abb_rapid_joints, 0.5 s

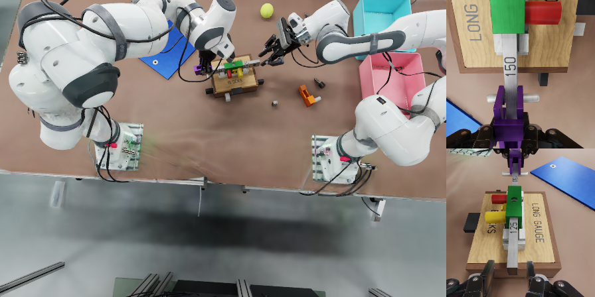R joints 125 -68 -104 -141 -51 154 -47, 380 -138 139, -15 69 -70, 97 23 1, 41. L joints 79 -23 -130 -119 -12 116 31, 311 134 136, -7 28 -96, -97 -25 -1, 27. Camera -246 9 1035, 22 1 -98, 6 -100 0
T_ROB_R: MoveAbsJ [125.5,-67.9,-103.6,-140.7,-50.7,154.2,-47.1], vmax, fine, tool0;
T_ROB_R: g_MoveTo 40.8;
T_ROB_L: MoveAbsJ [78.8,-22.7,-130.3,-119.4,-11.7,116.0,30.9], vmax, fine, tool0;
T_ROB_L: g_MoveTo 26.8;

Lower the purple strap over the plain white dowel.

T_ROB_R: g_MoveTo 40.1;
T_ROB_L: MoveAbsJ [78.6,-22.4,-130.2,-119.8,-11.3,116.3,30.9], vmax, fine, tool0;
T_ROB_L: g_MoveTo 0.1;
